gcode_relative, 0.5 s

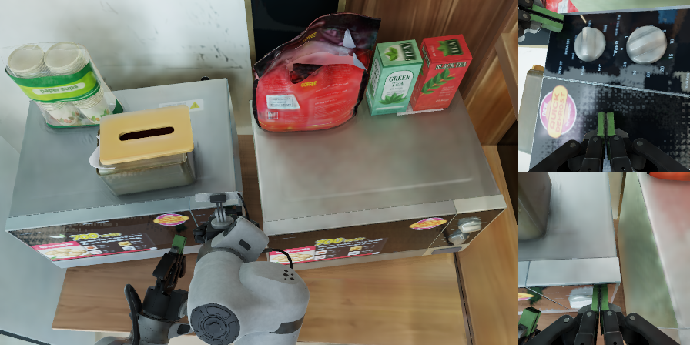R 475 451 272, 60 46 -66, 61 -79 1, 0. L 393 545 171, 91 24 35, 34 6 -94, 0. Camera 236 157 1122, 37 31 -88, 55 -83 -6

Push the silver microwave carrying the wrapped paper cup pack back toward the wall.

T1 G91 G1 X31.3 Y6.9 Z-1.0 A1.1 B-0.9 C-0.2 S0.4
T2 G91 G1 X24.7 Y20.9 Z14.5 A1.1 B-1.6 C0.6 S0.2
